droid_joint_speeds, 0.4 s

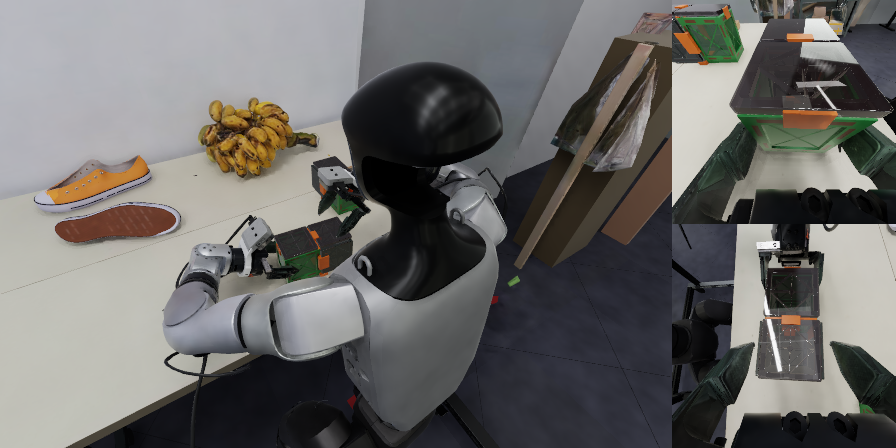R joints -60 -56 31 -19 31 59 65, 270 -61 114, 5 64 -76, 99 -11 -3, 82. L joints -55 49 -60 31 -47 -14 -69, 285 41 44, -11 -90 -42, -99 12 0, 73. Camera -175 232 572, 62 -43 -66, -57 -83 0

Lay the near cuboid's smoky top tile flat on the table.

[0.17, 0.02, -0.01, -0.01, -0.03, -0.02, -0.12, 0.00, 0.00, 0.00, 0.00, 0.00, 0.00, 0.00, 0.00, 0.27]
